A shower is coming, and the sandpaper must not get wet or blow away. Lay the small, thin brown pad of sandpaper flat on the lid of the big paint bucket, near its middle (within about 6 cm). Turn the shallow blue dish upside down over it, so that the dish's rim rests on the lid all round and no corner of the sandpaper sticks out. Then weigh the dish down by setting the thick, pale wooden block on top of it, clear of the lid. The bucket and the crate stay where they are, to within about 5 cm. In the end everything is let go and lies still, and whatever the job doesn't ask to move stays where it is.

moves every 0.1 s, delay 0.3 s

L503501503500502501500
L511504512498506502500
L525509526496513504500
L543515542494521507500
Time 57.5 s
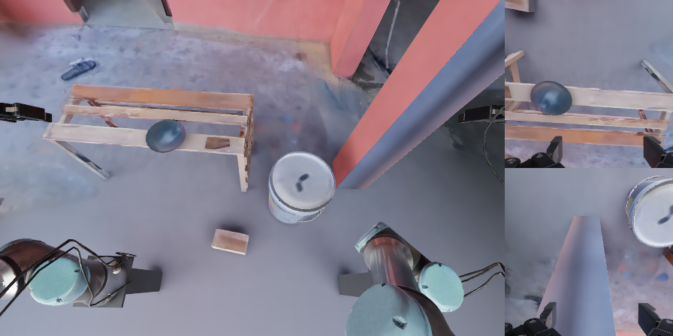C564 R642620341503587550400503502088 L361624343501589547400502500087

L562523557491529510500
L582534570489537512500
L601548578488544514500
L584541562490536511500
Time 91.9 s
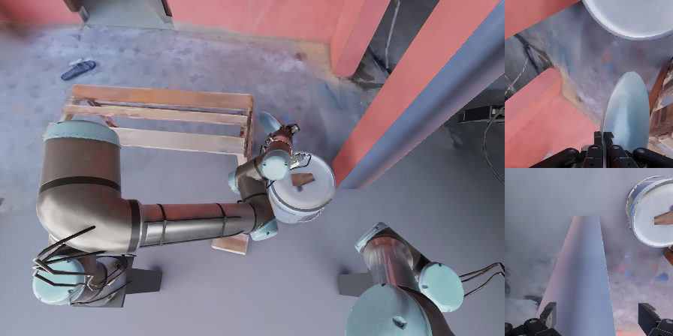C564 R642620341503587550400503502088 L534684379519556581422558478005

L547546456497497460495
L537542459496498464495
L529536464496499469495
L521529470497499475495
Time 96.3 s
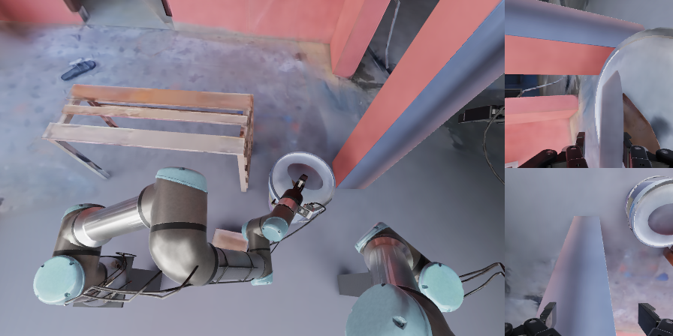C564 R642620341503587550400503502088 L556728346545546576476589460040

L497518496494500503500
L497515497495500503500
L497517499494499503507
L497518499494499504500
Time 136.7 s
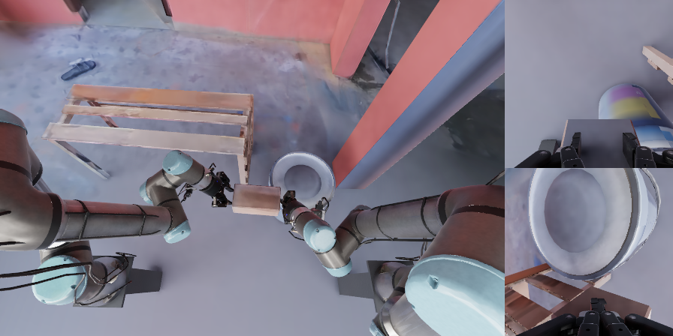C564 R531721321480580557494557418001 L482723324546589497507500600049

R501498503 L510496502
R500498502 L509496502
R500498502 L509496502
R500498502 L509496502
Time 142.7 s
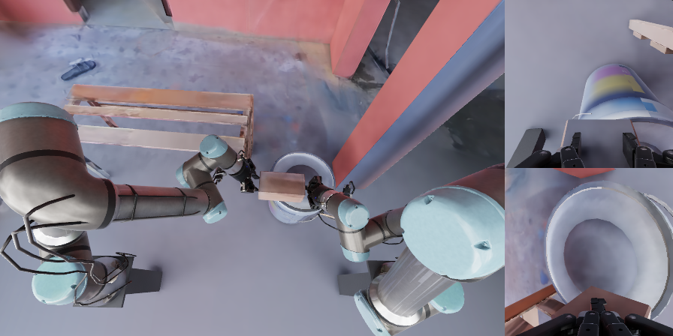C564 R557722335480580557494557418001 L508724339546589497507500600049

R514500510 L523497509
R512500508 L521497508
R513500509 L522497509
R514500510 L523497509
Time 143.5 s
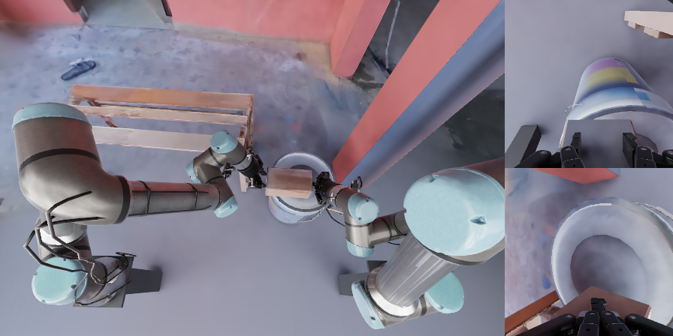C564 R565722340480580557494557418001 L515725343546589497507500600049

R513500509 L522496508
R514501509 L523497509
R511500508 L521496508
R513501509 L522497508
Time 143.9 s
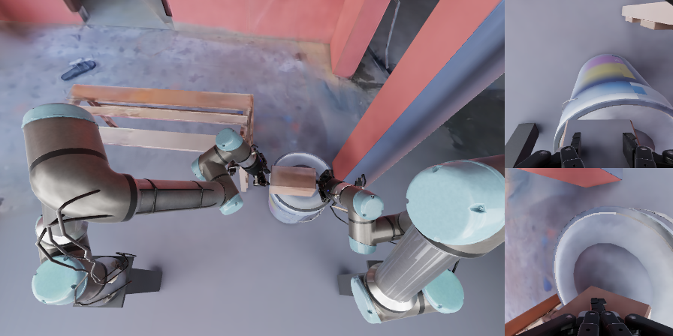C564 R569723342480580557494557418001 L519725346546589497507500600049

R514501509 L523497509
R512501508 L521497508
R513501509 L522496508
R513501509 L523497508
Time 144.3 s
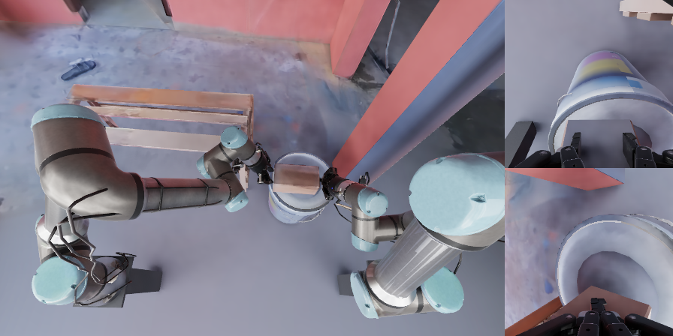C564 R572723345480580557494557418001 L523725348546589497507500600049

R511501508 L521496507
R512501507 L521497507
R511501507 L521497507
R511501507 L520497507
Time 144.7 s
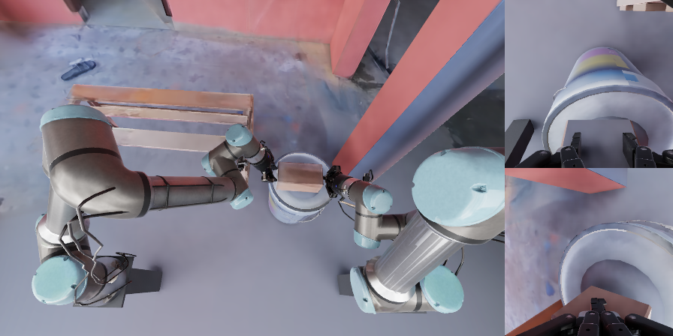C564 R576723347480580557494557418001 L527726350546589497507500600049

R509501506 L518497505
R507503505 L517498505
R506504505 L516499504
R506505504 L515499504
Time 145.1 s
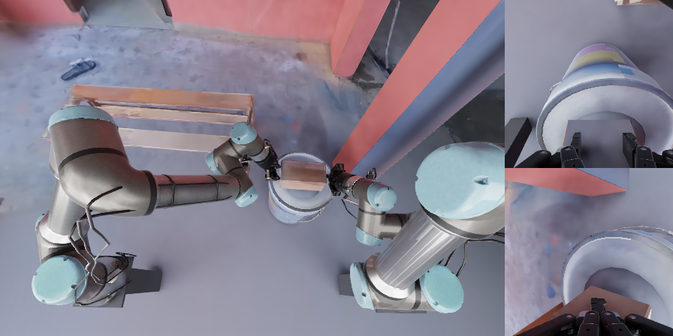C564 R580723349480580557494557418001 L530726352546589497507500600049

R505505504 L514500504
R505504504 L514499504
R502503503 L512499502
R501504502 L510499502
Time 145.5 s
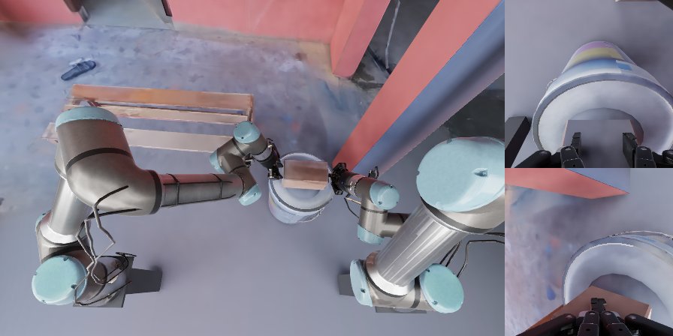C564 R582724350480580557494557418001 L533727354546589497507500600049

R500505502 L509500501
R499505501 L508501500
R498506501 L507501500
R498505501 L507501500
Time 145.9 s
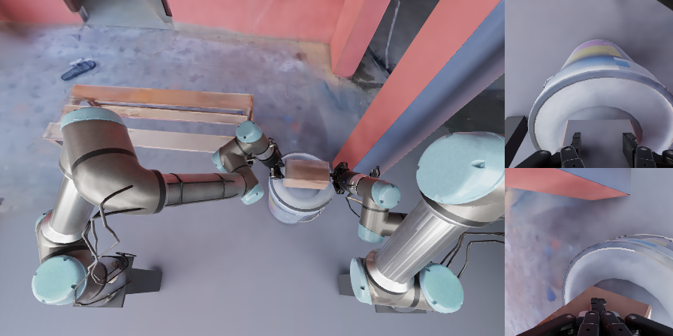C564 R584725351480580557494557418001 L534728355546589497507500600049

R498505500 L507500500
R498505500 L507500500
R497504500 L507500500
R497504500 L506499500
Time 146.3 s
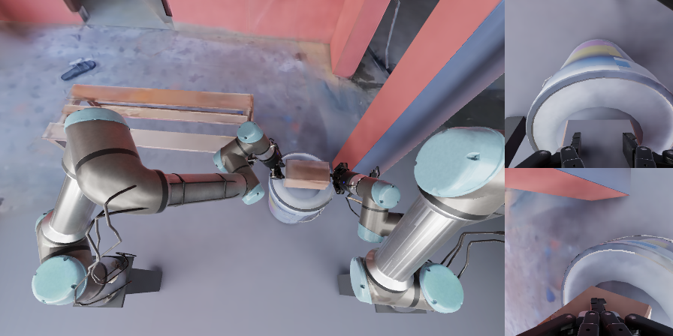C564 R584726351480580557494557418001 L535729355546589496507500600049

R497504500 L506499500
R497503500 L506498500
R497503500 L506498499
R497503500 L506498499
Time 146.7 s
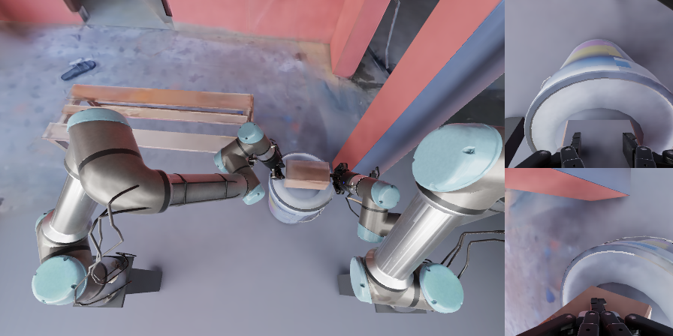C564 R585727352480580557494557418001 L535730355546589496507500600049

R496504500 L505498499
R496503500 L505498499
R496503500 L505498499
R496503499 L505498499
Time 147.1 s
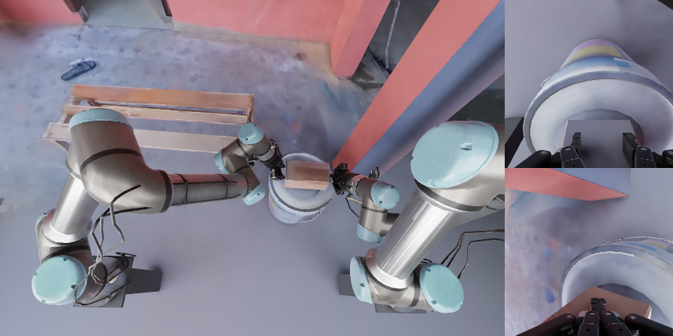C564 R585728352480580557494557418001 L535731355546589496507500600049

R496503499 L505499499
R496503499 L505498499
R496502499 L505498499
R496501499 L505497499
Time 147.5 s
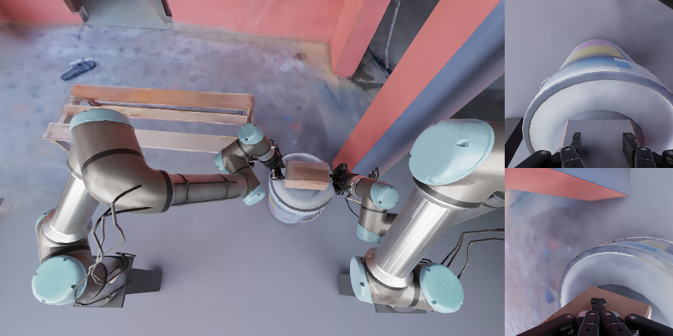C564 R585729352480580557494557418001 L536731355546589497507500600049

R496501499 L505497499
R496500499 L505496499
R496500499 L505496499
R496500499 L505495499
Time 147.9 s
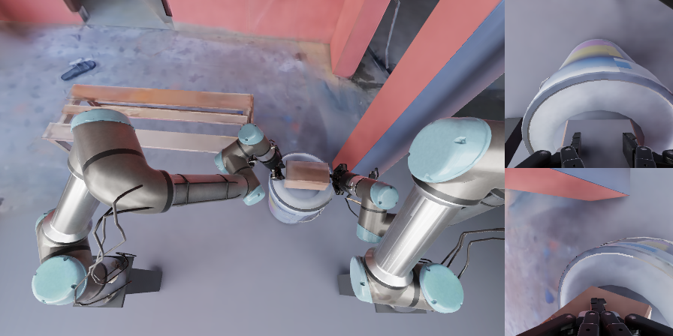C564 R585729352480580557494557418001 L536732355546589497507500600049

R496500499 L505495499
R496500499 L505495499
R496500499 L505495499
R496500499 L505495499
R496500499 L505495499
R496500499 L505495499
R496500499 L505495499
R502500499 L499495499
R508500498 L493495500
R509500498 L491495500
R514497498 L486493501
R518494498 L481492502
R515494499 L484493502
R515491498500500500517 L484489502500500500508
R514488499500500500517 L485486502500500500508
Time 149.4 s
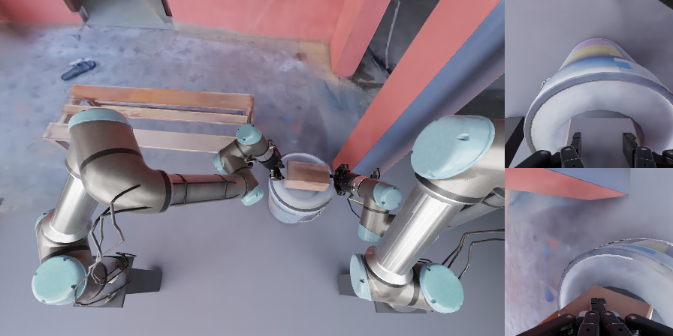C564 R587729351479579557494557418001 L534731355547588496508500600049

R511489499500500500517 L488488502500500500508
R511487499500500500535 L488486501500500500515
R511485499500501500527 L488484501500500500508
R509487499500501500518 L490486501500500500507
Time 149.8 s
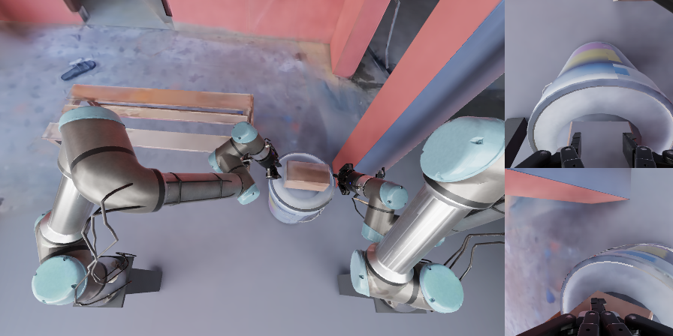C564 R590727351479579557494557418004 L531729355547588497508500600052

R509485498500501500535 L489484501500500500515
R510484498500500500527 L489483501500500500509
R508487499500500500518 L491486501500500500508
R509485499500500500535 L490484501500500500516
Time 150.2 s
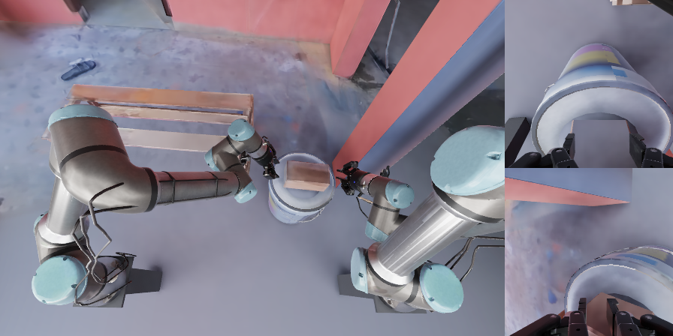C564 R593724351479579557494557418031 L529725355547588497508500600063

R510484499500500500527 L489483501499500501509
R508487499500500500518 L490486501499500501508
R509485499500500500535 L489484501499500501515
R510484498500500500527 L489483502500500500508
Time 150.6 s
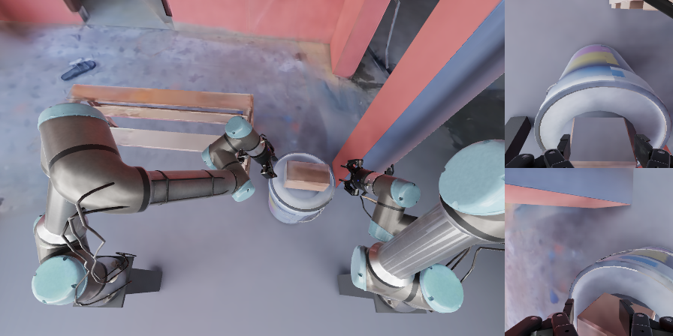C564 R594720351479579557494557418053 L527722356547588497508500600071

R509487499500500500517 L490486501500500500508
R507491499500500500517 L493489501500500500508
R504495499500500500510 L495493501
R502497499 L496496501
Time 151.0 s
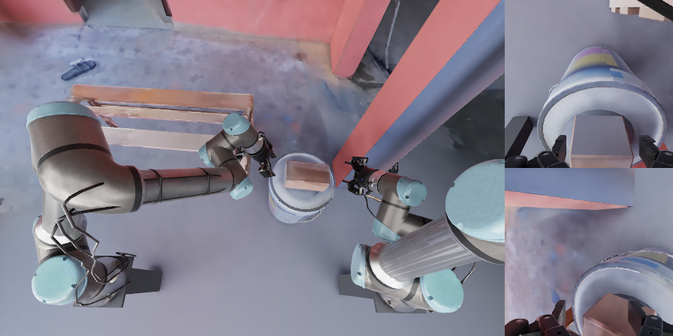C564 R596716351479579557494557418074 L525718356547588496508500600082

R502499500 L497498501
L498499501
L498500500
hold
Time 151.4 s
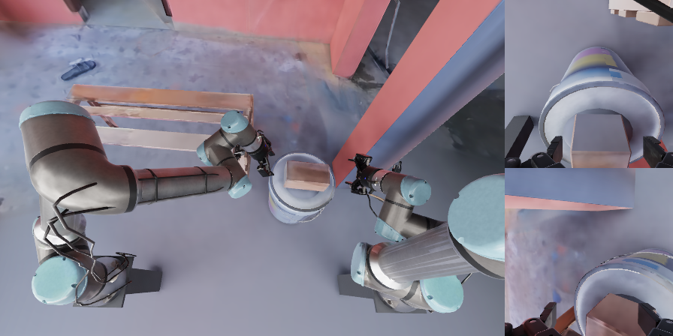C564 R598714350479579557494557418088 L524716356547588496508500600087

hold
hold
hold
hold
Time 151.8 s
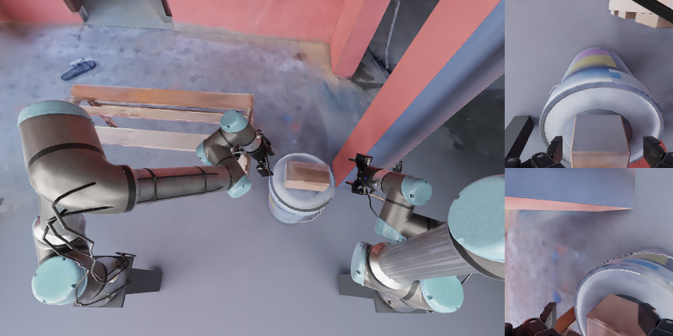C564 R598714351479579557494557418088 L523716356547588496508500600087

hold
hold
hold
hold
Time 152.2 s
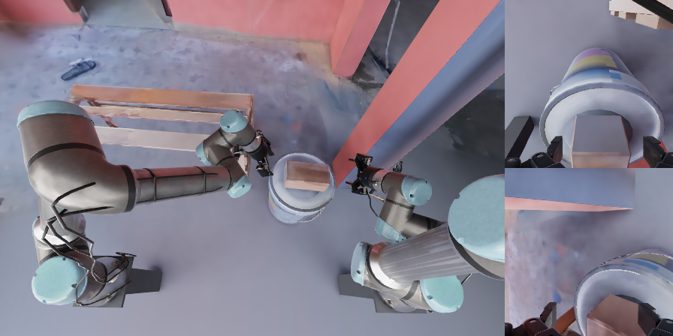C564 R598714351479579557494557418088 L523716356547588496508500600087

hold
hold
hold
hold
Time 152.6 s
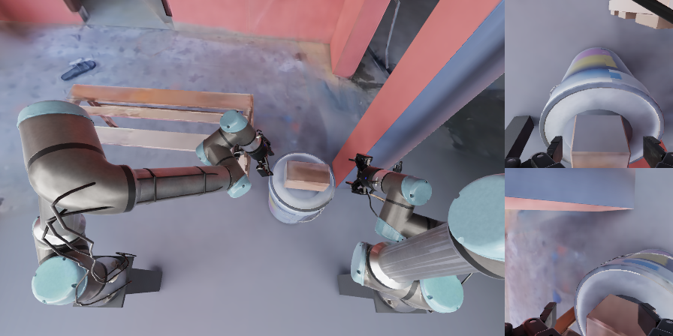C564 R598714351479579557494557418088 L523716356547588496508500600087

hold
hold
hold
hold
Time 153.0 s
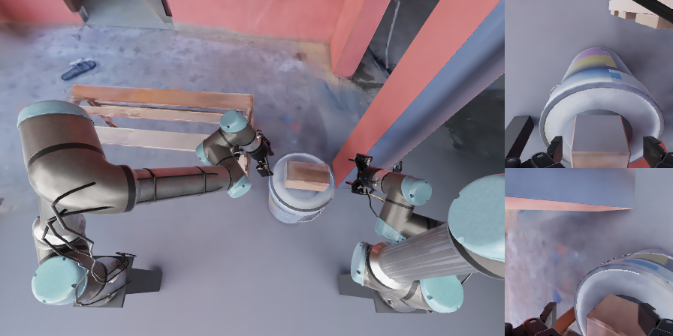C564 R598714351479579557494557418088 L523716356547588496507500600087

done
